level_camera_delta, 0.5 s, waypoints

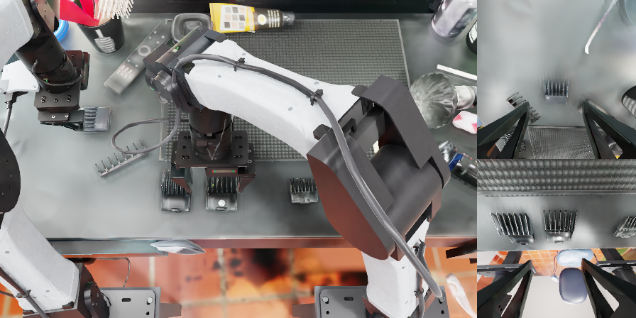R -34 627 185, 1 93 -36, 100 0 1, 76. L -277 641 333, -1 100 -3, -5 3 100, 79. Camera 701, 0 94 34, 100 -1 0

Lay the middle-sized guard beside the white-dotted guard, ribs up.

R500500501500500499501 L499520500500500501499
